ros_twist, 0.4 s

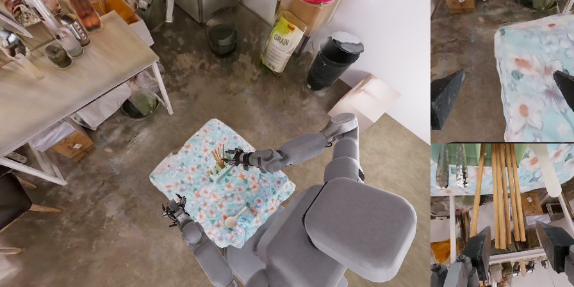R 454 -140 259, 73 22 -64, -23 97 7, 49. L 535 228 151, 80 -9 -59, -14 -99 -4, 88. Camera 216 200 1392, 26 -29 -92, -74 -67 0

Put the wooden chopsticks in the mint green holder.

right_twist: {linear: {x: -0.099, y: -0.028, z: 0.114}, angular: {x: 0.00, y: 0.00, z: 0.00}}
right_gripper: {position: 0.051}
left_twist: {linear: {x: 0.000, y: 0.000, z: 0.000}, angular: {x: 0.00, y: 0.00, z: 0.00}}
left_gripper: {position: 0.088}
